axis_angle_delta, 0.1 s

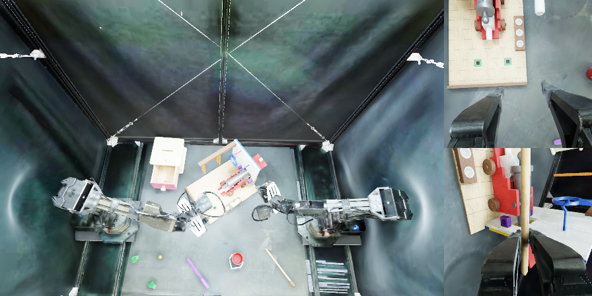R 123 -172 164, 51 59 -63, 54 35 77, 8. L 4 64 210, 34 -46 -82, -80 -60 0, 44. Camera -209 9 1248, 44 -1 -90, 2 -100 2

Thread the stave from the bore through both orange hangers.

right position: -1.3 3.7 0.4; rotation: 0.28 -0.87 0.42 3.6; gripper: 0.0
left position: -0.1 0.1 0.1; rotation: -0.76 -0.33 -0.56 0.2; gripper: 4.4
